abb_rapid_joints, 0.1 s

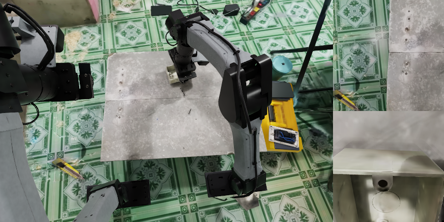R joints 19 135 115 -69 0 97, 434 -55 28, 0 0 -100, -98 -21 0, 88. L joints 12 77 98 -83 6 12, 277 249 298, 46 0 -89, -2 -100 -1, 98. Camera 79 64 668, 29 -7 -95, -10 -99 4
T_ROB_R: MoveAbsJ [18.9,135.4,114.7,-69.4,0.1,96.6], vmax, fine, tool0;
T_ROB_R: g_MoveTo 88.1;
T_ROB_L: MoveAbsJ [12.5,77.1,97.6,-83.3,5.5,12.3], vmax, fine, tool0;
T_ROB_L: g_MoveTo 98.2;

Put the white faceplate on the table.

T_ROB_R: MoveAbsJ [18.8,135.1,115.2,-69.9,-0.1,96.6], vmax, fine, tool0;
T_ROB_R: g_MoveTo 87.7;
